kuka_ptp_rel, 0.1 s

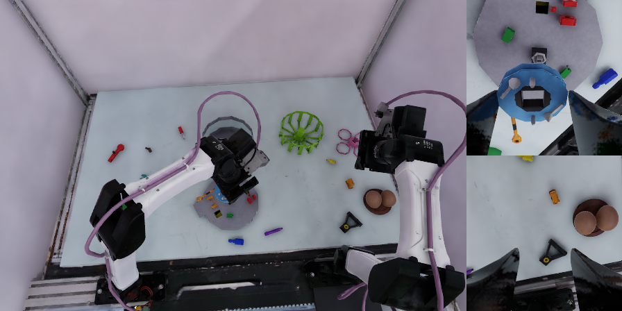R joints -17 69 71 -62 -3 -4, 251 -384 215, 49 -12 -86, -23 -97 0, 51. L joints -50 111 92 -58 2 12, 251 8 115, 13 -22 -97, -88 -48 -1, 71. Camera -91 5 923, 49 -2 -87, -7 -100 -1

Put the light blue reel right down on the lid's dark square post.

R: PTP_REL {A1 -0.17, A2 -0.01, A3 -0.05, A4 -0.09, A5 -0.15, A6 -0.19}
R: GRIP(51.7)
L: PTP_REL {A1 -0.03, A2 0.11, A3 -0.48, A4 0.56, A5 0.07, A6 0.11}
L: GRIP(59.8)
